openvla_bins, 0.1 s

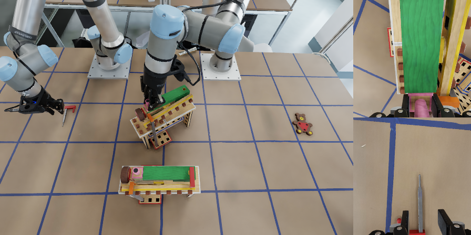R -604 -28 834, -5 48 88, -99 9 -11, 41. L -104 -48 617, -27 60 76, 53 75 -40, 31. Camera 809, 4 -50 -87

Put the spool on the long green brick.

128 128 128 128 128 128 118 129 128 129 128 128 126 169
